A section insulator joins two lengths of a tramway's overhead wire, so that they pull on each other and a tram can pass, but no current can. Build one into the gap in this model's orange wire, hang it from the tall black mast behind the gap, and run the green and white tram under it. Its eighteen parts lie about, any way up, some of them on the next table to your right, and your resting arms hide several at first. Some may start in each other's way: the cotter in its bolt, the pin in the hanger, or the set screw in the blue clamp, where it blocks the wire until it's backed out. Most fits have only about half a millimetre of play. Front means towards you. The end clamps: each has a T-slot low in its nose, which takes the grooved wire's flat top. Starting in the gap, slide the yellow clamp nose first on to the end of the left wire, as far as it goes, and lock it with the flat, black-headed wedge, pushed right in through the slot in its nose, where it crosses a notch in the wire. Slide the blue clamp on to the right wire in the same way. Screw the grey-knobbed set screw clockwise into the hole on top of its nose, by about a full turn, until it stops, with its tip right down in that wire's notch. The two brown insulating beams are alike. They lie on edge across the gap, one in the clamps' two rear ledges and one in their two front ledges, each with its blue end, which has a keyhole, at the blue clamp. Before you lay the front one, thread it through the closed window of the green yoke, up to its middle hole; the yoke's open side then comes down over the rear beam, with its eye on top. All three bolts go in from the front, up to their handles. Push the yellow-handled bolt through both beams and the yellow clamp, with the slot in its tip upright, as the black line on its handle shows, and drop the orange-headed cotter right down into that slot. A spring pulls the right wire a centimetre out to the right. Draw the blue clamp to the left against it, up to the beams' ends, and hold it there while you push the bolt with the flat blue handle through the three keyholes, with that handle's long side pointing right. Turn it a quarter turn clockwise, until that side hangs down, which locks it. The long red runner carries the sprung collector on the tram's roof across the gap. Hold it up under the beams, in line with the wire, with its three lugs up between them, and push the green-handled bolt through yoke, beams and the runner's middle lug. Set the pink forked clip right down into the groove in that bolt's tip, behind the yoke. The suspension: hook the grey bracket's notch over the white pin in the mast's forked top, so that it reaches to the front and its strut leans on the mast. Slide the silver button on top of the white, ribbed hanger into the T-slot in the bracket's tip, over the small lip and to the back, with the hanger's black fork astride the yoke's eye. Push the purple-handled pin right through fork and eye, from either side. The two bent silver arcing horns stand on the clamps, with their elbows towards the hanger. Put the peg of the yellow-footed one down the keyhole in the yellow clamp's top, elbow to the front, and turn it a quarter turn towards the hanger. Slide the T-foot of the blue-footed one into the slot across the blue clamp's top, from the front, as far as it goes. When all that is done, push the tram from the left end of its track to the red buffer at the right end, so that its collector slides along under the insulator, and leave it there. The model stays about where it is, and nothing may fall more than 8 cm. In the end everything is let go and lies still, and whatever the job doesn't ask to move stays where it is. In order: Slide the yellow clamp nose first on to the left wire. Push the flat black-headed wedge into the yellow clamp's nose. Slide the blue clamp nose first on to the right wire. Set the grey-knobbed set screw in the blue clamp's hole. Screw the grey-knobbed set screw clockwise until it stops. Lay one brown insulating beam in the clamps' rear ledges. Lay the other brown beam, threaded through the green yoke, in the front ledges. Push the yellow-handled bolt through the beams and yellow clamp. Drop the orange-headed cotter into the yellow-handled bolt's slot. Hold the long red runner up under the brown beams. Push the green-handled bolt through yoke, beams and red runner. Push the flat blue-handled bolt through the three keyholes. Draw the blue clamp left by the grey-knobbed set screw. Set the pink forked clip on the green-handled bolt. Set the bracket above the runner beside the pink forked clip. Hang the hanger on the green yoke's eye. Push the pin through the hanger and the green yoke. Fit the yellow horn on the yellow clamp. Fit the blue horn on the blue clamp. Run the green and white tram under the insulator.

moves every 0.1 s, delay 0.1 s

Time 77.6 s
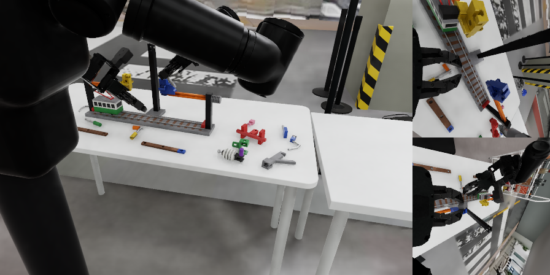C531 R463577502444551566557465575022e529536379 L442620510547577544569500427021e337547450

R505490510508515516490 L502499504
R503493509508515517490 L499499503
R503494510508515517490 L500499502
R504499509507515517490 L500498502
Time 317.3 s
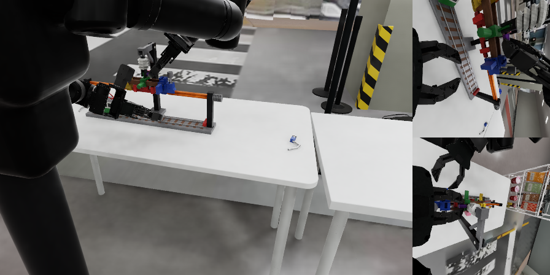C531 R447587522438572532527481594014e512523419 L457620501558550564574500433044e341564434

R495500502
R497500501
R497500501
R497500500
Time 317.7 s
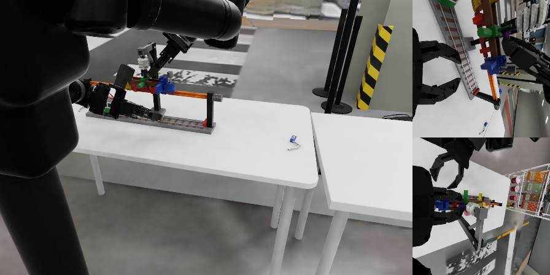C531 R447587522438572533528481594014e511523420 L457620501558550564574500433044e341564434

R497500500
R497500500
R497500500
R497500500
R498500500
R498500500
R497500500
R498500500
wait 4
R499500500500500501514
R499500500500500501510
R499500500500500500507
R503499501
R503499501
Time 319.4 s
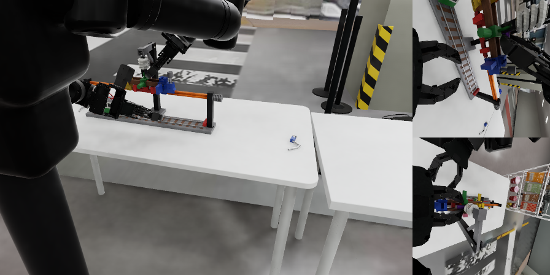C531 R445588522438571532527481594022e511524420 L457620501558550564574500433044e341564434

R503499501
R502499501
R505494499
R509490496
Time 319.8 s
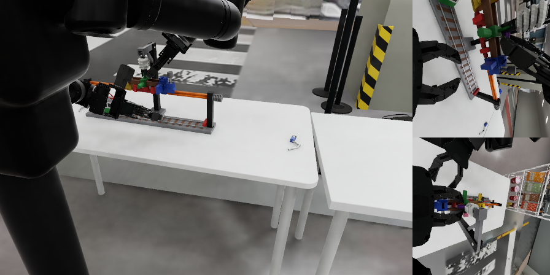C531 R446587522438572533527481594022e512523419 L457620501558550564574500433044e341564434

R512486494
R511485493
R509486495
R507489495
